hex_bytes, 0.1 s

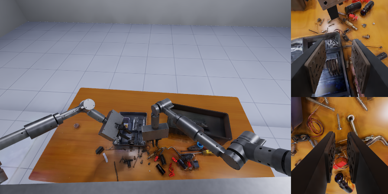R 51 845 357, 2 98 -18, 99 0 14, 13. L -108 759 375, 70 70 -16, -23 0 -97, 29. Base. Camera 896, -1 75 66, 100 1 0

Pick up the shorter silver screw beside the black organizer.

7FC7FE81780E826800D46800800800800800800A37800800800
